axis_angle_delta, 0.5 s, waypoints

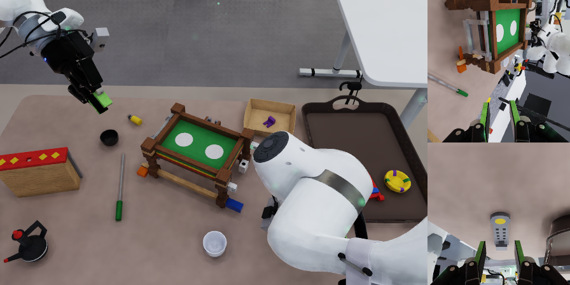R 289 -317 48, -15 -55 -82, 96 -27 1, 46. L 534 216 221, -54 -64 -55, -22 -53 82, 32. Camera 12 -52 743, 63 2 -78, 3 -100 0

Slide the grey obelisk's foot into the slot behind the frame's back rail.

right position: -0.4 -2.1 -3.0; rotation: 0.52 -0.81 -0.25 0.1; gripper: 4.6
left position: 0.0 0.0 0.0; gripper: 3.3
